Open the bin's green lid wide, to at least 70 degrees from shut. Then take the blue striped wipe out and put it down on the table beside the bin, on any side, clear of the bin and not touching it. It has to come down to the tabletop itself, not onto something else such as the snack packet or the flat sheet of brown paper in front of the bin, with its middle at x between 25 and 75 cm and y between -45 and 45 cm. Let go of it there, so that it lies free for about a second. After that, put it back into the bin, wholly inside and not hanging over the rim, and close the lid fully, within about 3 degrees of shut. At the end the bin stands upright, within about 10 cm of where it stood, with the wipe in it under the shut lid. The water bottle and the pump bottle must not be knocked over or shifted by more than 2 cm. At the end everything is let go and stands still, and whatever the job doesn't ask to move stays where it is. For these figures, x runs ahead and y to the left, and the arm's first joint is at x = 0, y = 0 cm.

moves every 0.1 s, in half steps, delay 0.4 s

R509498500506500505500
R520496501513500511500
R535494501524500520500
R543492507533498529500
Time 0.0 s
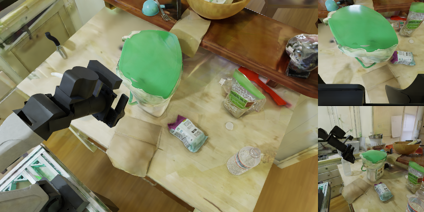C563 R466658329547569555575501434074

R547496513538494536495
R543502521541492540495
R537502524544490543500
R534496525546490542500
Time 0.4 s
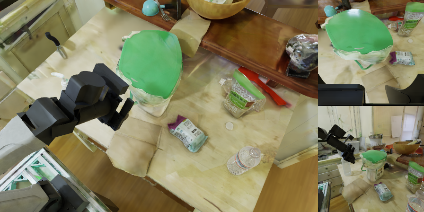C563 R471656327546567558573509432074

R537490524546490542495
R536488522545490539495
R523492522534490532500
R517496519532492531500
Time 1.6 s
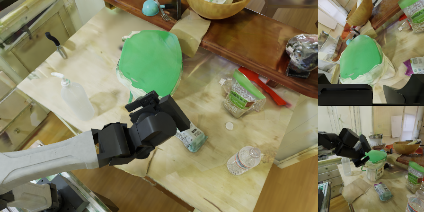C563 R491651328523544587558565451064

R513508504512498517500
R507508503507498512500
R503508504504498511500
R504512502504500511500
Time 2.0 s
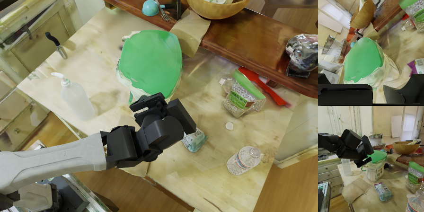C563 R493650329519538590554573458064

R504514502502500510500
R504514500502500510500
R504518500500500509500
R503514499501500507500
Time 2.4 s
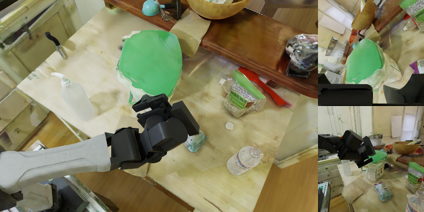C563 R494649329518536592553575460064

R500508500
hold
hold
R498504499
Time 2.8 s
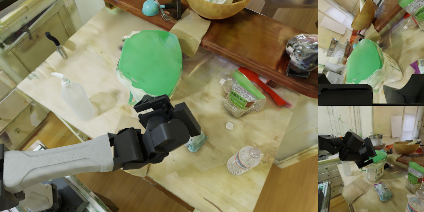C563 R495650329517536592550577461064

R498504499
R498504499
R498504499
R498504499
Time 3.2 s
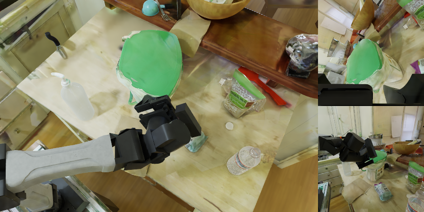C563 R495650330516535592550578462064

R498504499
R498504499
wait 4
R500502500504502506500
R499502502509502513500
R500504504517504526500
R500502509522504533500
R503502512528506538500
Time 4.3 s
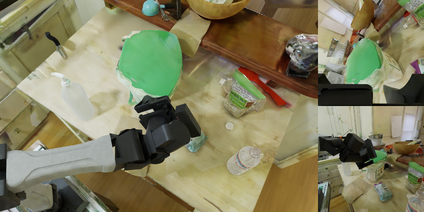C563 R495651329516535592549578462064

R504502515531506541500
R506500516533506542500
R508492515533504542500
R508486515534504541500
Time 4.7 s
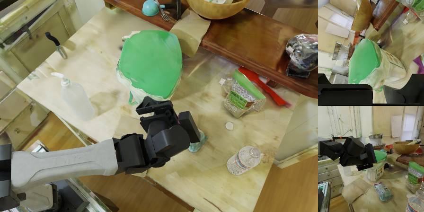C563 R494652329515532594541584465064

R509484513535506539500
R507484512533506538500
R507482512533506538500
R509480522528504529500
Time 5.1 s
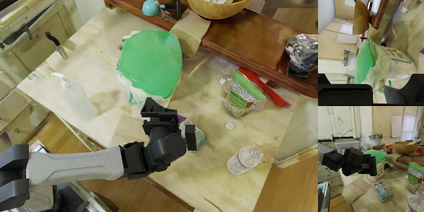C563 R494656331513520597516596478064

R508480530524502520500
R510478549515502510500
R510482567509502504500
R510476562503502493490
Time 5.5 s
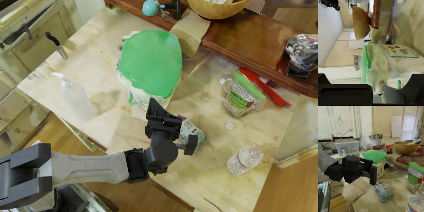C563 R495657332514510599496599491064

R516468550501504485490
R519448529499506469484
R516440519496506458490
R508440515493506455484
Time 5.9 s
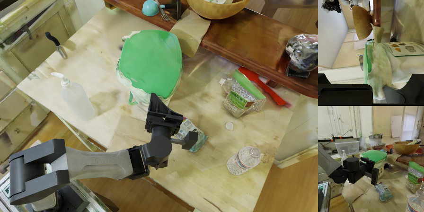C563 R495656337513503599487599499064

R499432515494504453500
R500442529498504463493
R504454542499502475506
R503464539501502485468
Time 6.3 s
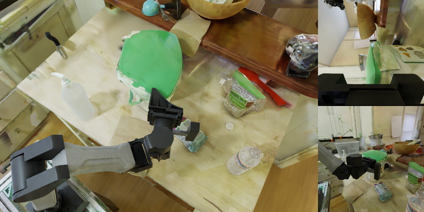C563 R497653342513502599497600498035

R504468529501502489471
R505476518500504491484
R507478514500504491495
R507478514500504491495
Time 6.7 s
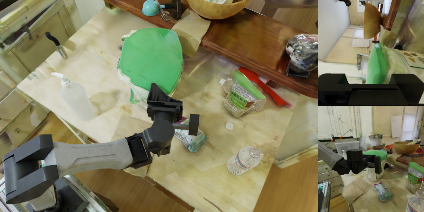C563 R497649343514502599509600496029

R507478514500504491495
R501470512500504482495
R498466508499504475495
R489454504496504463495
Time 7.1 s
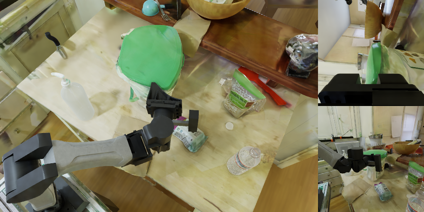C563 R496648346513502599510599496006

R481440502495502451495
R474432503494502442495
R468432502494502439495
R463440502493500441495
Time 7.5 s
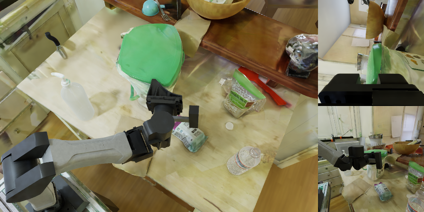C563 R496645347514502599515599495006

R461446503490500442495
R461452503490500442495
R456456503490500442495
R452462504490500442495
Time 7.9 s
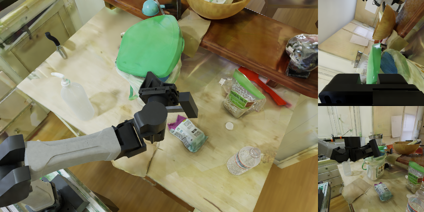C563 R493637348515502599537593493005

R452464504490500442495
R450468503490500442495
R450472503489500444495
R450478503489502444495
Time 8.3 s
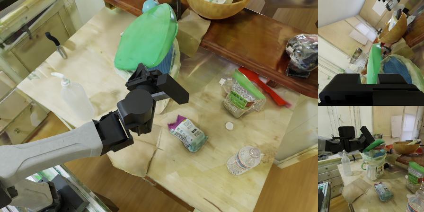C563 R486628350515501599564576489005

R447484504489502444495
R447490504489502444496
R448498502488502446496
R451512501486504447496
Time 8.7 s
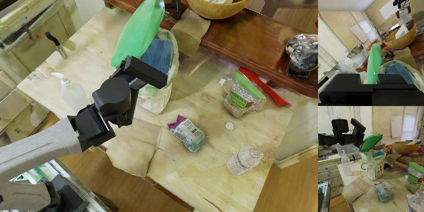C563 R478623351515501599582555487005

R455518501488506446497
R456522499488506446497
R458524500488506446497
R469526501488508450497
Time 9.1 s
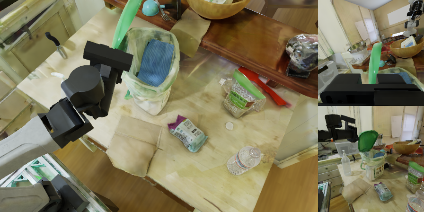C563 R468618353513500599594532488004

R476526500490508455497
R495522496492510470532
R510520494493510481532
R517518493495508491527
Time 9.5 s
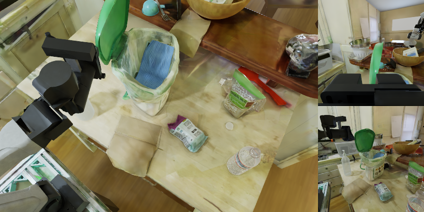C563 R457618354511500599599502489003

R510522494496504498505
R504522495
R502522496
R502518496
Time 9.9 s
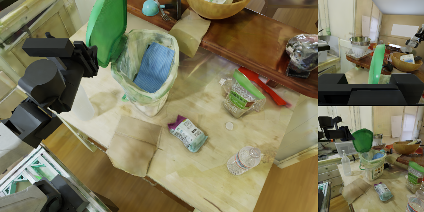C563 R454618355514500599598486486034

R499508497
hold
R496496476500502500500
R493496455
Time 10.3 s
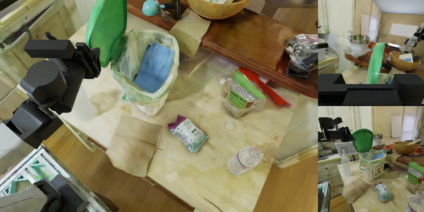C563 R454621355515502599598485486035

R496500429500504500500
R498506417
R493514426496500505500
R517524450481496513500
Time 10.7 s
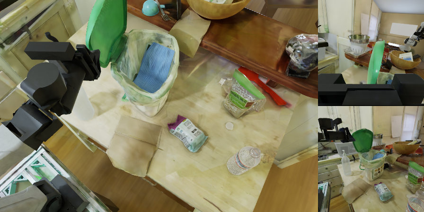C563 R454621354515502599598486485035

R541530471467494522500
R568532488460492528500
R572526497460492528500
R555538502464490529500
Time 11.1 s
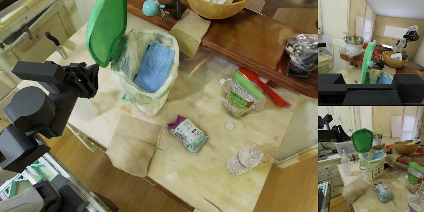C563 R456618339523498597596483477035

R548538501465490527500
R553532501465492527500
R546528502471492524500
R546542511469494523500
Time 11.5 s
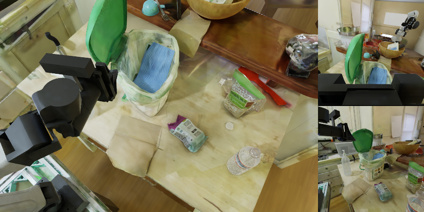C563 R468619336525513596596488477035

R543554521468494525500
R540548523473494520500
R536558535473496516509
R528566542473496514509
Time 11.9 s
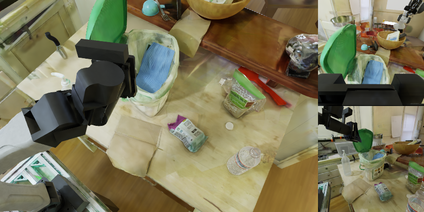C563 R481622337522532592598494479035

R529562556475494510506
R530566563476494508505
R530566559477496507506
R526560552480498506500
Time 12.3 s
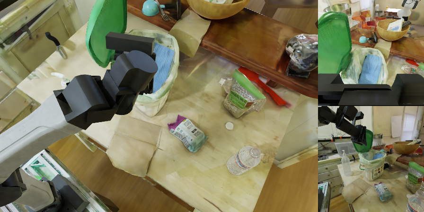C563 R489628341517545588598500481042

R520550543482498505500
R517542535485500504500
R513536528487500505500
R509534527487500505500
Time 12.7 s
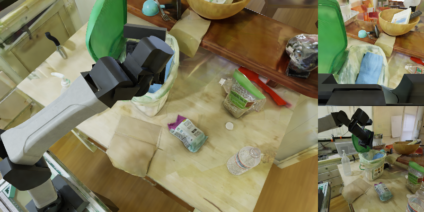C563 R493636351513553584599501484051

R508534524489498504500
R506534520488498506500
R504534520490498506500
R506532520491498505500
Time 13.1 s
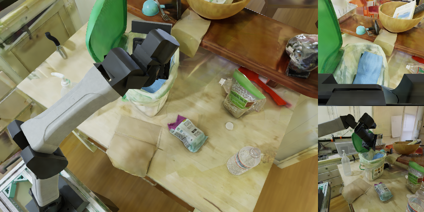C563 R496640356512558581599500485051

R503532521491498505500
R502530519491498505500
R501526516491498505500
R499526511493498505500
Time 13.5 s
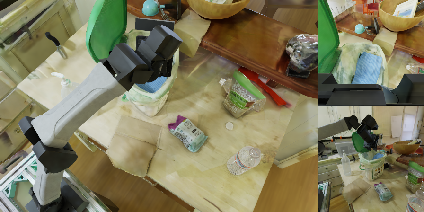C563 R498642358512560579599500485051

R498524508494498504500
R497524507494498504500
R497524507493500505500
R497524507495500506500
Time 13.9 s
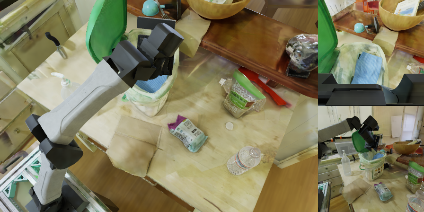C563 R498644360512561578599500485051

R497522507496500505500
R498514504
R499508502
R500508500
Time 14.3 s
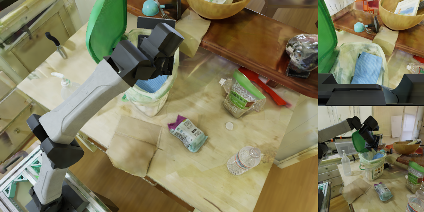C563 R498644360511562578599500486051

R500508500
R500506500
R500506500
hold
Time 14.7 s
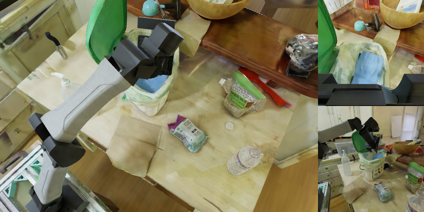C563 R498646361511563577599501486051

hold
hold
R502496501
R502494501
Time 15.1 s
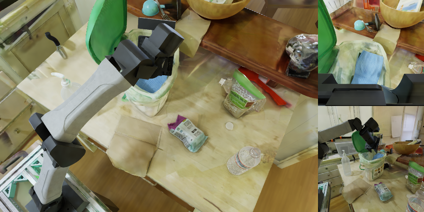C563 R498646361510563577599501486051

R499508520500506500500
R498520537497512501500
R496536560496522500500
R500542575496528500500
R505542573496530498500
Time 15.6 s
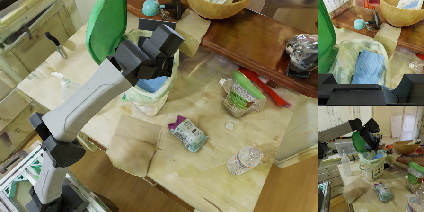C563 R498647360510564576599502486051

R515542567496534498500
R520536556499536497500
R523522540501530498500
R521518530502520496500
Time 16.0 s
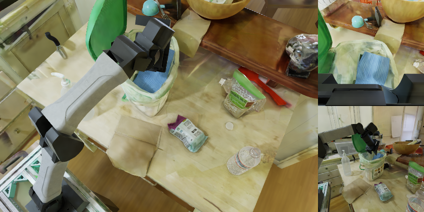C563 R494654369514568572598502479051

R520518523502514496500
R518506518504510495500
R513508515506506496500
R509514513504504497500
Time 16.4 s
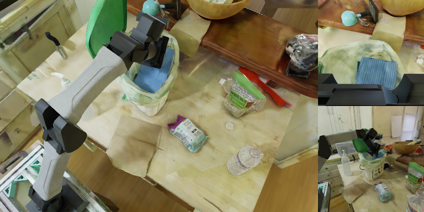C563 R494661377521571567595502468051

R506516510
R507502508
R505504507
R505508504
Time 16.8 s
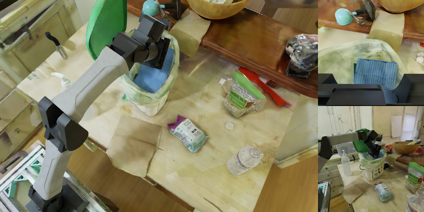C563 R495665379524571566593501464051

R502514501
R502520501499502502500
R500520500
R498520499
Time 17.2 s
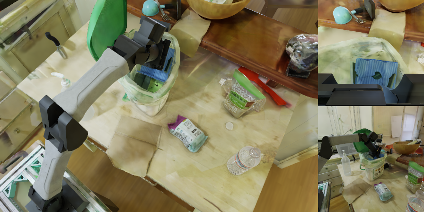C563 R496667380525571566593501464051

R498520499
R498520499
R499520497
R499518497
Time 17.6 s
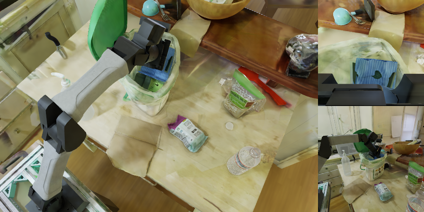C563 R496667380526570567593500464051

R498518499
R499518497
R499518497
R499518497
R499518497
R499520497494500499500
R499524497494500495500
R499524497494500495460
R496522494493500497460
R493520497493498501463
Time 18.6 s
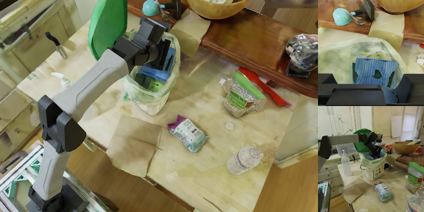C563 R497668380526569567593500464051

R503508495496500498483
R505502494496500498485
R506502492496500498485
R505502494496500498485
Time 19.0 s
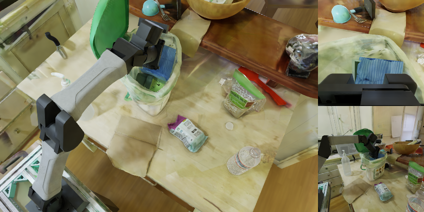C563 R496670381528570566593498463017

R505502494
R503502495
R502502496
R502502496
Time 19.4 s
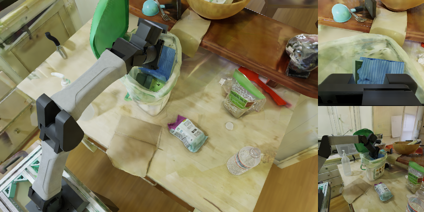C563 R495670381527570566593498463016

R502502496
R502502496
hold
R502502496
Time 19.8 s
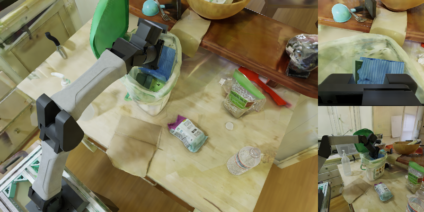C563 R496670381527570566593498463016

hold
hold
hold
R499478493502500501490
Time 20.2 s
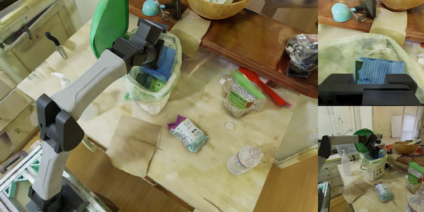C563 R496670381527570565593498464016

R498456486505500503490
R498426481507500503490
R498398477511500505490
R501368479525502499490
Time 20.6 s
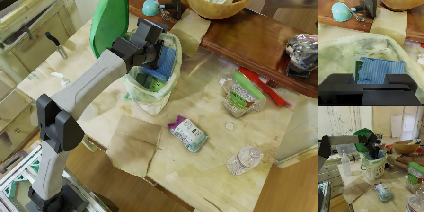C563 R496670381527571565593497464016

R496354480533502496490
R488342488544500492490
R487348494543500489490
R489356499541500489490
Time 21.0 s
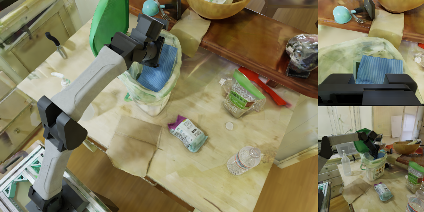C563 R496663378528571564593497463016

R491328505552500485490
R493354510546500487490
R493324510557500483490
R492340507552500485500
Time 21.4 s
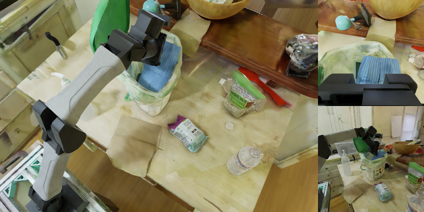C563 R497656375529568567592498461016

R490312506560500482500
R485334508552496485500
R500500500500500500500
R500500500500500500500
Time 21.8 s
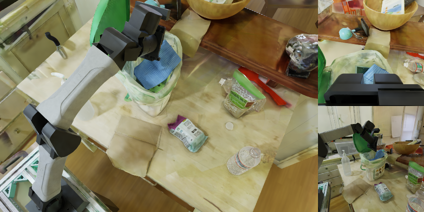C563 R498646375534561572591498459000

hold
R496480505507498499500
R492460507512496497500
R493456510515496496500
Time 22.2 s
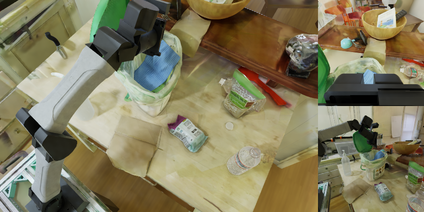C563 R499640374537555575590497457000

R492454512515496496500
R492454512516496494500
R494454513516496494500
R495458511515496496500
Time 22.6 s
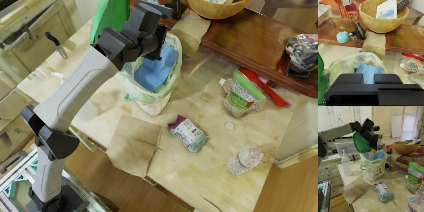C563 R500644373537559571590497456000

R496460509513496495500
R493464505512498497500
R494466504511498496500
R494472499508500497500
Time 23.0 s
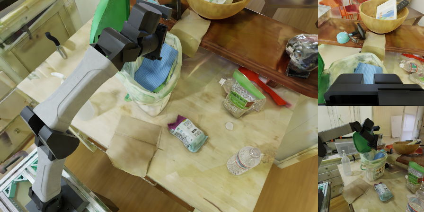C563 R500643374537559572590497456000

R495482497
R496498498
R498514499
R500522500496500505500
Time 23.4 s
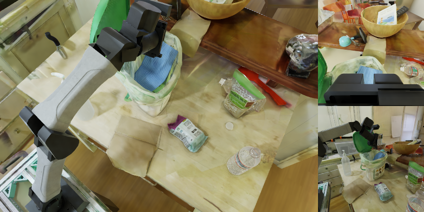C563 R500641375537555575590497457000

R501522498494500504500
R500518500
R500514500
R501514498
